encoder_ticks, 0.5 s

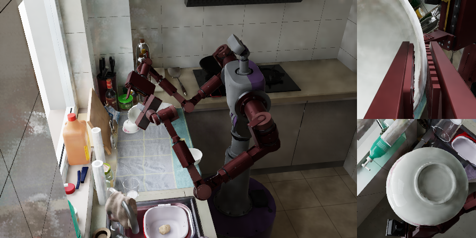R joints 151 -106 -67 -85 43 110 82, 567 -61 292, 27 90 -34, -76 -2 -65, 92. L joints 19 71 -49 -97 -87 64 -34, 523 46 320, 17 -92 -36, -56 -39 73, 5. Camera 511 1558 1278, -9 -82 -56, -99 11 0
3762,841,1288,1085,2538,3305,2984,92,2261,2855,1492,947,1053,2778,1660,5

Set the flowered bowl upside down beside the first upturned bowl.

3755,854,1264,1083,2567,3288,3007,92,2291,2880,1465,968,1037,2728,1687,0
